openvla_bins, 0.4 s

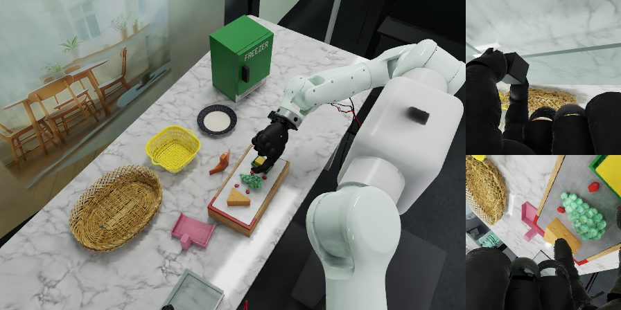R 77 14 1135, -22 58 78, 57 -57 59, 63, tips -17 -105 204, -10 -181 195, -10 -130 105, 7 -131 92, 23 -123 99. L -137 416 926, 30 1 95, -87 -42 28, 19, tips -19 130 205, -28 162 189, -21 130 100, -12 126 86, 11 123 92. Camera 1079, 0 -57 -82

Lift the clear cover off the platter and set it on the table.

127 139 121 135 120 121 167 128 128 128 128 128 128 128 128 128 128 128 128 128 128 128 129 133 135 127 129 128 0 128 128 128 128 128 128 128 128 128 128 128 128 128 128 128
